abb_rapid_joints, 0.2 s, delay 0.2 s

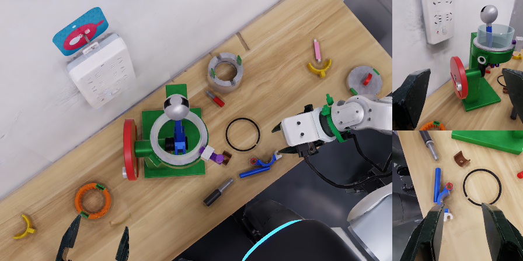R joints -14 -82 53 -6 34 -13 23, 180 -180 95, 28 62 -73, 94 -35 6, 33. L joints 22 64 3 -14 -56 -22 -40, 227 167 243, 62 -78 -6, -79 -62 0, 70. Camera 127 59 1050, 17 -12 -98, -60 -80 0
T_ROB_R: MoveAbsJ [-14.0,-82.1,52.6,-5.9,33.8,-12.8,22.6], vmax, fine, tool0;
T_ROB_R: g_MoveTo 33.2;
T_ROB_L: MoveAbsJ [22.2,63.8,3.3,-14.0,-55.9,-22.0,-40.2], vmax, fine, tool0;
T_ROB_L: g_MoveTo 69.5;

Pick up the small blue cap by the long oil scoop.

T_ROB_R: MoveAbsJ [-10.5,-77.2,53.6,0.8,28.3,-17.2,20.7], vmax, fine, tool0;
T_ROB_R: g_MoveTo 32.6;
T_ROB_L: g_MoveTo 70.3;
